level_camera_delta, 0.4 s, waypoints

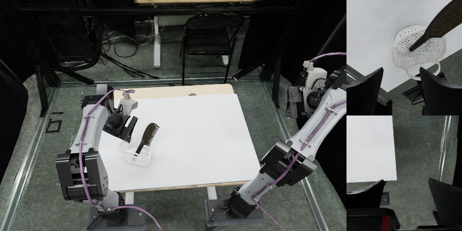R 446 607 424, -3 86 52, 100 -1 6, 87. L -206 770 420, 26 94 21, 86 -13 -49, 70. Camera 923, 0 83 56, 100 -1 0

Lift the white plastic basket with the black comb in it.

R500500500500500500500 L471509508488495515501
